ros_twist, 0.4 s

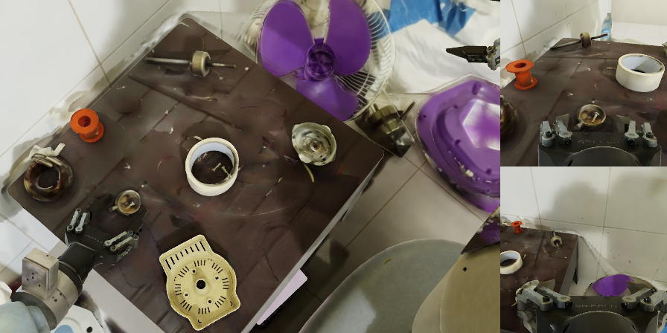R 300 -337 252, 79 21 -58, 27 -96 1, 103. L 525 162 10, 29 -82 -50, -94 -33 0, 68. Camera 166 228 951, 26 -26 -93, -71 -70 0

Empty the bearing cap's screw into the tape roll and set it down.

right_twist: {linear: {x: 0.000, y: 0.000, z: 0.000}, angular: {x: 0.00, y: 0.00, z: 0.00}}
right_gripper: {position: 0.103}
left_twist: {linear: {x: -0.001, y: -0.001, z: 0.000}, angular: {x: 0.00, y: 0.00, z: 0.00}}
left_gripper: {position: 0.027}
